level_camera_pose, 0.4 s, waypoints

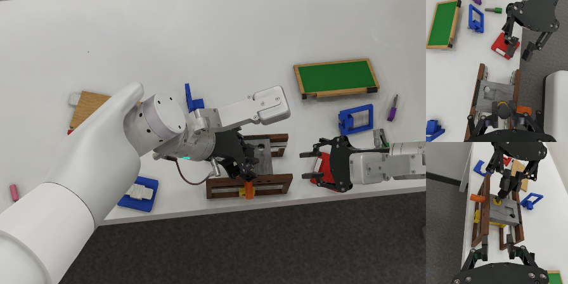R 163 933 350, -85 50 14, -11 -43 90, 27. L 57 908 358, 56 81 17, 29 1 -96, 17. Camera 1060, 0 92 39, 100 0 0
R541733337415550514489457590027 L514727339556581517529501404017

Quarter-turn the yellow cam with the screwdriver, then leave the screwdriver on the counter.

R541733337415550514489457590028 L514728340558582501501501400000
